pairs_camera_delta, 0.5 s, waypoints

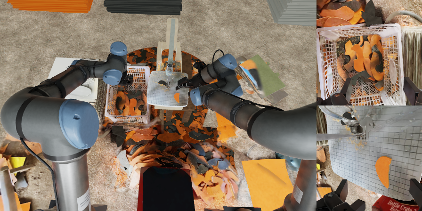R 134 -77 980, -57 37 74, 82 29 49, 88. L -226 -120 1057, -16 45 88, -99 -10 -12, 75. Camera 897, 0 -46 -89

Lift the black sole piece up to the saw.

R: position x=+136 y=+77 z=-21 rotation rx=+8.4 ry=+0.0 rz=-11.9 grip=-1 | L: position x=+0 y=+1 z=+0 rotation rx=-0.1 ry=+0.1 rz=+0.0 grip=-1
